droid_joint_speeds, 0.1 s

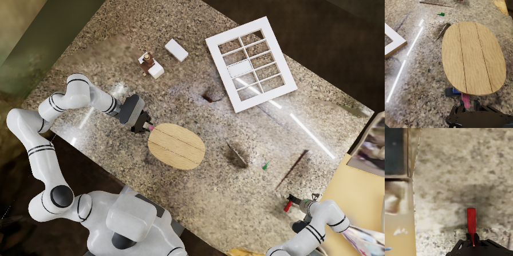R joints 42 63 -108 -29 -102 -88 -19, 343 -514 18, 1 0 -100, 8 100 0, 9. L joints -44 -65 94 92 77 95 224, 319 146 152, 3 -50 -87, -100 -6 0, 24. Camera 292 -54 1163, 10 5 -99, 48 -88 1

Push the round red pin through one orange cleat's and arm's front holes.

[0.08, -0.23, 0.04, -0.38, 0.05, -0.40, 0.75, 1.00, 0.10, 0.08, -0.18, -0.03, -0.18, 0.04, 0.06, 0.55]
